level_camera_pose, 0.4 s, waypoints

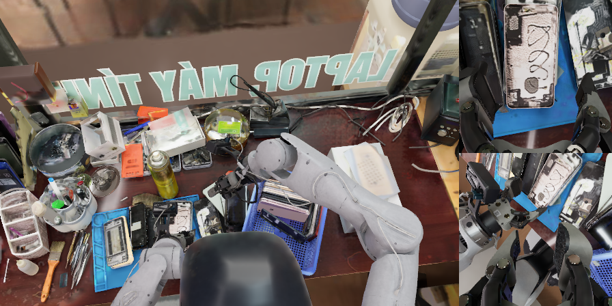R -35 1099 438, -66 74 -11, 63 62 46, 40. L -153 1252 367, 3 83 56, 100 -6 3, 91. Camera 1332, 0 89 46, 100 0 0
R491775360434574489563562546040 L462813342503583556600494503091

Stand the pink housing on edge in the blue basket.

R491774360434575489563562547040 L460815342500584554600500501094
